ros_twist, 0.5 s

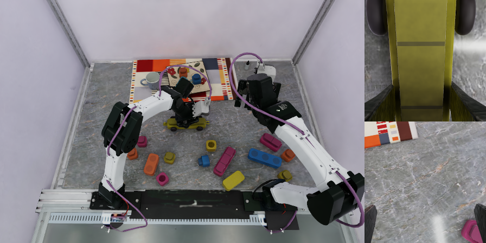R 331 -231 242, 83 -14 -55, -15 -99 1, 86. L 348 18 28, 3 -46 -89, -100 -4 -2, 42. Camera -167 8 951, 49 3 -87, 1 -100 -3

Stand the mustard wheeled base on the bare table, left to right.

right_twist: {linear: {x: 0.000, y: 0.000, z: 0.000}, angular: {x: 0.00, y: 0.00, z: 0.00}}
right_gripper: {position: 0.086}
left_twist: {linear: {x: 0.001, y: 0.000, z: -0.018}, angular: {x: 0.02, y: 0.02, z: 0.00}}
left_gripper: {position: 0.024}
